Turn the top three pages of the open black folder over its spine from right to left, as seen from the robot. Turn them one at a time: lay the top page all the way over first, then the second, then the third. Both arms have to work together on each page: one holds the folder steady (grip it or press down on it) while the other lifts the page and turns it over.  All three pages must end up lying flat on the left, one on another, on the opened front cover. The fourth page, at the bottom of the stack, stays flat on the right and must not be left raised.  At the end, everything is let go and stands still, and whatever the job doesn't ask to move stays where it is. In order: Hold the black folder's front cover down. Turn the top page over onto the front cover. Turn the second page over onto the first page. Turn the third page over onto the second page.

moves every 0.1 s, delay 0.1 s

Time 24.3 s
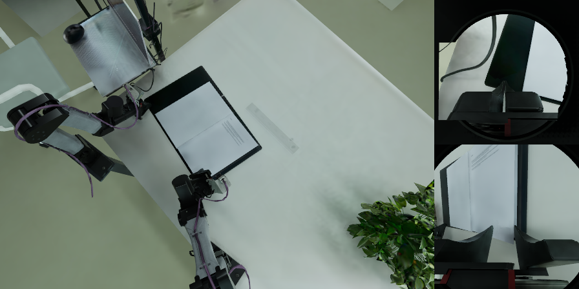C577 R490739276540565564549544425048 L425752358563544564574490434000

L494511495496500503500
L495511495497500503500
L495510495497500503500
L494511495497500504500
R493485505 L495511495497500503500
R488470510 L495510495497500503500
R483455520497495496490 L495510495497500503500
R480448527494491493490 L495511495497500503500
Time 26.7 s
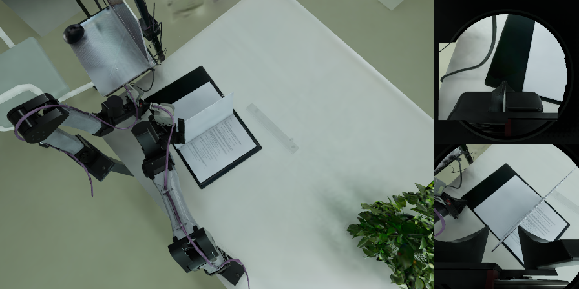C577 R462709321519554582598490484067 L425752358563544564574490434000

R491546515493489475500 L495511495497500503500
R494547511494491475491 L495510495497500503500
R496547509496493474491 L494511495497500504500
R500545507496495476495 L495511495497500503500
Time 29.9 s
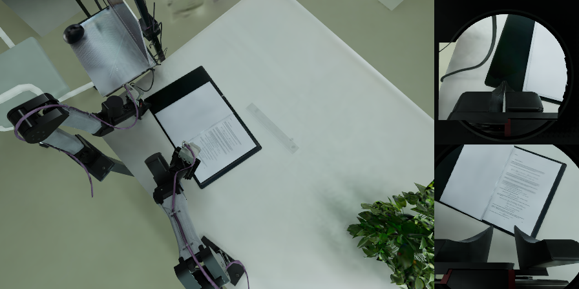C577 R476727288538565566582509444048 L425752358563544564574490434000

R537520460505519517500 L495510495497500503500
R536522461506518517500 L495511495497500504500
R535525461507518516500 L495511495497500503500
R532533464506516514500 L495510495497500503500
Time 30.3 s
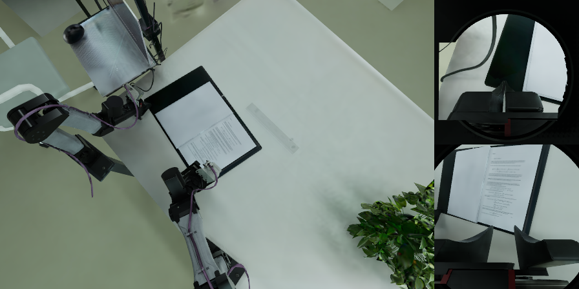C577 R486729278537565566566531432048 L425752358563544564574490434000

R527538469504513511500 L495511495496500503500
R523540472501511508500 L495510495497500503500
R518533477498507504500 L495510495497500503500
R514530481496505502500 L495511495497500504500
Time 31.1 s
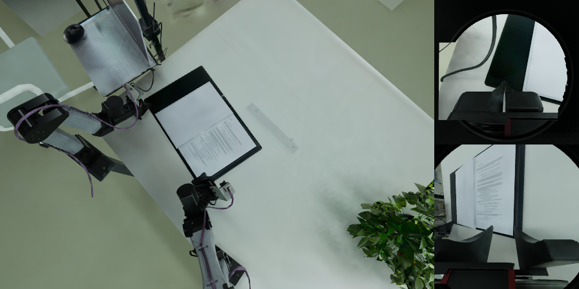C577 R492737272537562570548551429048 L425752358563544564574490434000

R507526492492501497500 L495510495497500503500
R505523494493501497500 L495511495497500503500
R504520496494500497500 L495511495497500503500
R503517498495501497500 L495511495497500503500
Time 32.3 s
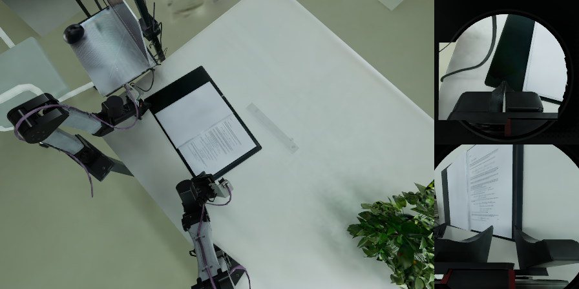C577 R491742273538564567548548427048 L425752358563544564574490434000

R505508494497500498500 L495510495497500504500
R504507494497500498500 L495510495497500504500
R504505495 L495510496497500503500
R503504496 L495510496497500503500
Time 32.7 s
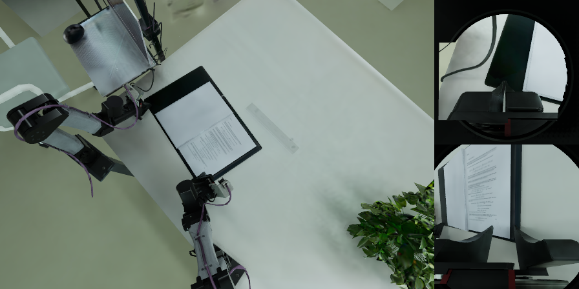C577 R492744272538565566549547426048 L425752358563544564574490434000

R503503497 L495511496497500503500
R502501499 L495511496497500503500
L495511495497500503500
L495511495497500503500
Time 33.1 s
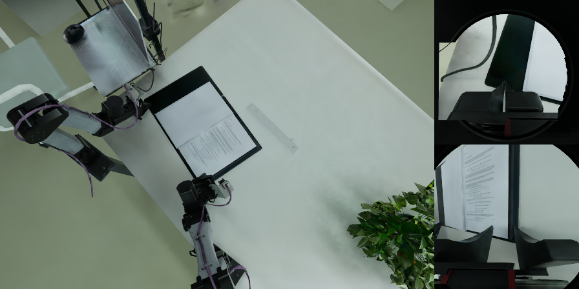C577 R492744272538565565549546426048 L425752358563544564574490434000

L495511496497500503500
L495511495497500503500
L495511495497500503500
R498502503 L495511496497500503500
R497505506 L495511496497500503500
R494505509 L495511496497500503500
R492502511 L495511495497500503500
R492497511503500501500 L495511496497500503500
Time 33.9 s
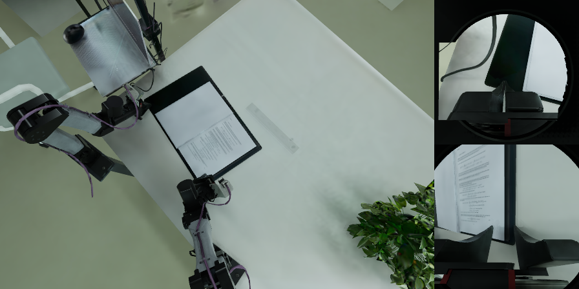C577 R493748271540567563550542424048 L425752358563544564574490434000

R491495514504500502500 L495511495497500503500
R490496516504500502500 L495511495497500503500
R489496515504499503500 L495511495497500503500
R487497515503499504500 L495511495497500503500
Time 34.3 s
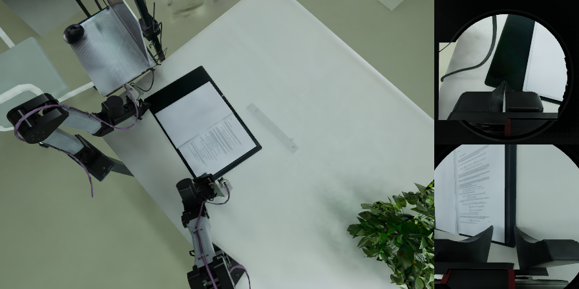C577 R493748273542565563550542424048 L425752358563544564575490434000

R487498512502499504500 L495511495497500503500
R487497511502499504500 L495511495497500503500
R488497509502499505500 L495511495497500503500
R488498508502499505500 L495511495497500503500
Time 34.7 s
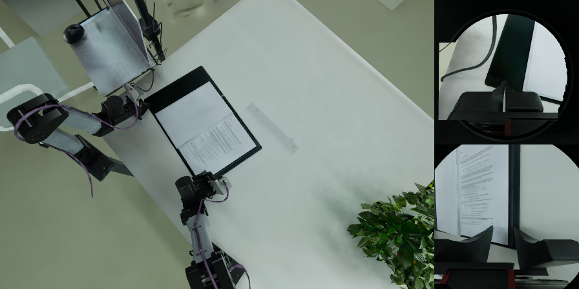C577 R492748275543564563550542424048 L425752358563544564575490434000

R488497508502498505500 L495511496497500503500
R488498507502498505500 L495511496497500503500
R488498507502498505500 L495511495497500503500
R489498507502498505500 L495511495496500503500
R490498505501498504500 L495511495497500503500
R492498503501499503500 L495510495497500503500
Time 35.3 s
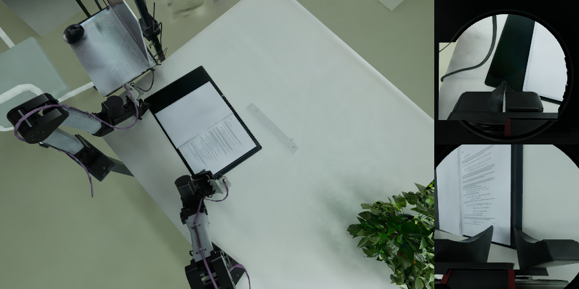C577 R491748276541565564549543424048 L425752358563544564575490434000

R495498502 L495511495497500503500
R498498501 L495511495497500503500
L495511495497500503500
L495511495497500503500
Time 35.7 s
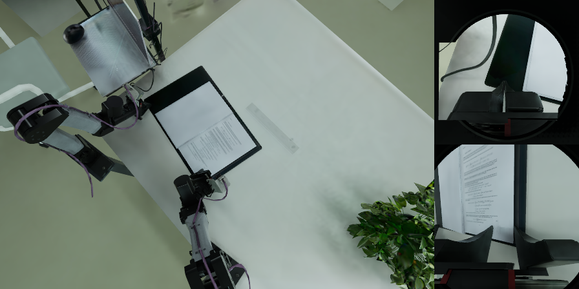C577 R489748276539565565549545425048 L425752358563544564575490434000

R502498500 L495511495497500503500
R503498500 L495511495497500503500
R503498500 L495511495497500503500
R503498500 L495511495497500503500
R503498500 L495511495497500503500
R503498500 L495511496497500503500
R503498500 L495510496497500503500
R502495500 L495511495497500503500
R501492500 L495511495497500503500
R501486501 L495511495497500503500
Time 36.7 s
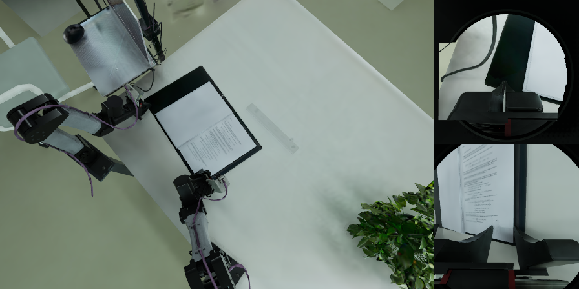C577 R489748276539566564549545425048 L425752358563544564575490434000

R499481503 L495511495497500503500
R498475505503500501500 L495511495497500503500
R497473505 L495511495497500503500
R498480505 L495511495497500503500
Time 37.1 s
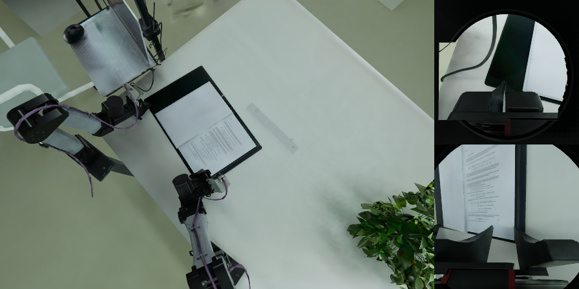C577 R490744276540566563549543424048 L425752358563544564575490434000

R498487504503500501500 L495511495497500503500
R499495501 L495511495497500503500
R499496501 L495511495497500503500
R499496501 L495511495497500503500
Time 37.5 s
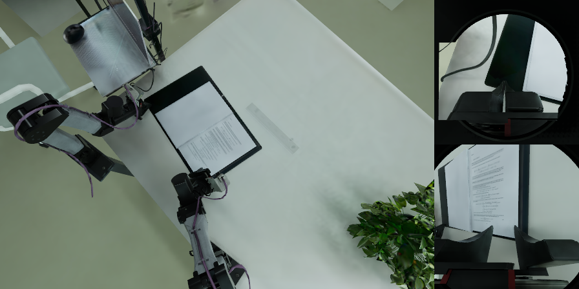C577 R489740277540566564549544425048 L425752358563544564575490434000

R499496501 L495511495497500503500
R499496501 L495511495497500503500
R499497501 L495510495497500503500
L495510496497500503500
L495511496497500503500
L495511495497500503500
L495511495497500503500
L495511495497500503500
R501498498 L495511495497500503500
R503496496 L495511495497500503500
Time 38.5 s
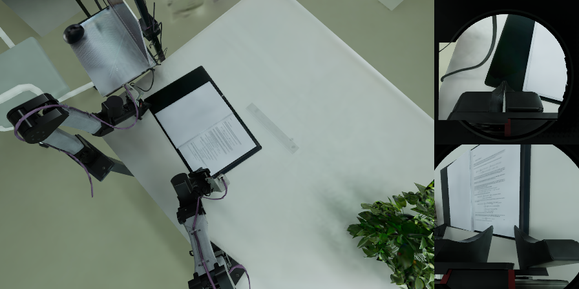C577 R489740277540565565549545425048 L425752358563544564575490434000

R507495490 L495511495497500503500
R511497485 L495511495497500503500
R515504478 L495511496497500503500
R519514471496500499500 L495511495497500503500
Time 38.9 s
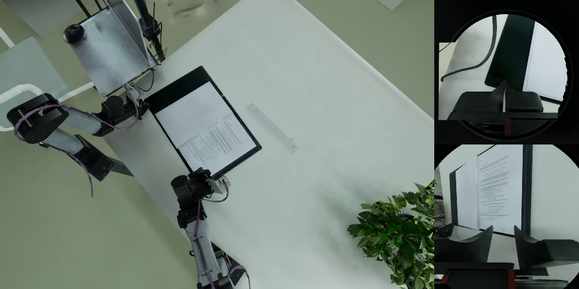C577 R489734276538563568548549427048 L425752358563544564575490434000

R518525472494499498500 L495511495497500503500
R515530477494499498500 L495511495497500503500
R510531482494498498500 L495511495497500503500
R505527489494498498500 L495511495497500503500
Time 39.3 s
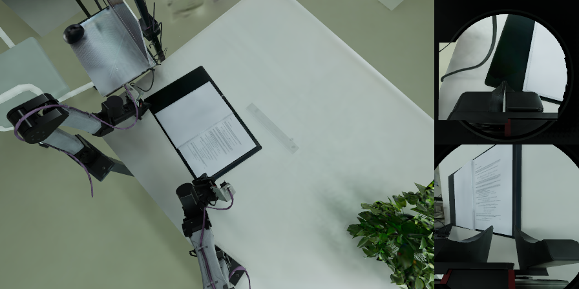C577 R493737271539562568547550427048 L425752358563544564575490434000

R502522494494498499500 L495511496497500503500
R500521497494499499500 L495511495497500503500
R499520497494499499500 L495511495496500503500
R498517500495499499500 L495511495497500503500
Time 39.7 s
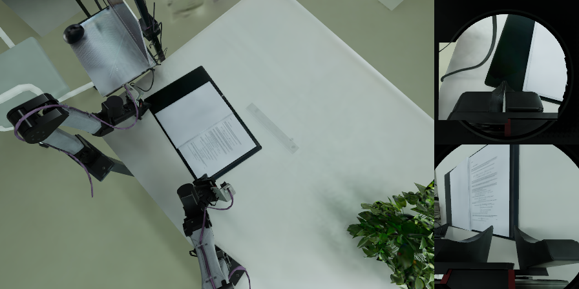C577 R494740270540563567548548427048 L425752358563544564575490434000

R498514503496499500500 L495510495497500503500
R497512504497499500500 L495511496497500503500
R497508503 L495510496497500503500
R498507501 L495511495497500503500
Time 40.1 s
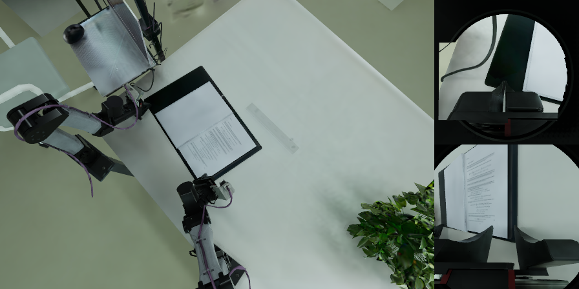C577 R493743271540564566548546426048 L425752358563544564575490434000

R498506500 L495511495497500503500
R498507500 L495511495496500503500
R498507500 L495511495497500503500
R499506500 L495510496497500503500
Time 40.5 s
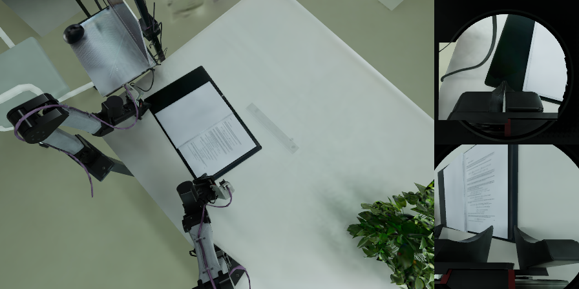C577 R493743271540564565548546425048 L425752358563544564575490434000

R499503499 L495511495497500503500
R499502499 L495511495497500503500
L495511495496500503500
L495511495497500503500
